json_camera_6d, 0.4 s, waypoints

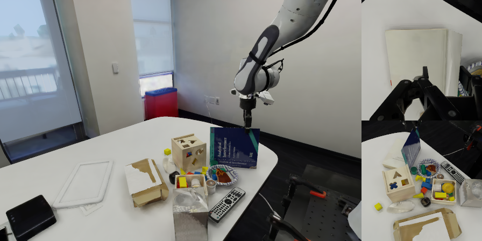R 331 41 960, 11 90 41, -22 43 -88, 50. Camera 612, -4 -93 -37
{"arm": {"position": [0.331, 0.041, 0.960], "rotation": [0.970, -0.004, -0.244, -0.220, 0.426, -0.878], "gripper": 0.050}}

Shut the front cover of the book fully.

{"arm": {"position": [0.359, 0.068, 1.054], "rotation": [0.970, 0.168, -0.173, -0.205, 0.195, -0.959], "gripper": 0.051}}
